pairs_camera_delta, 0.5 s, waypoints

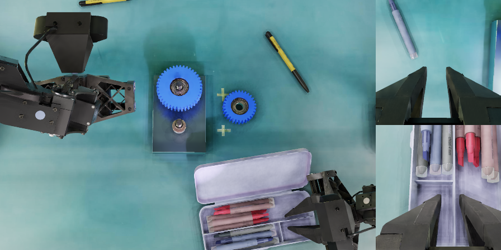R 192 176 772, -68 27 68, -18 -96 20, 16. L -155 -56 692, -2 -21 98, 100 0 1, 17. Camera 804, 2 -21 -98

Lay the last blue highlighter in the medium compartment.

R: position x=+1 y=-2 z=+4 rotation rx=+0.1 ry=+0.7 rz=+0.4 grip=-1 | L: position x=-51 y=-41 z=+45 rotation rx=+0.3 ry=-3.9 rz=-14.0 grip=-1
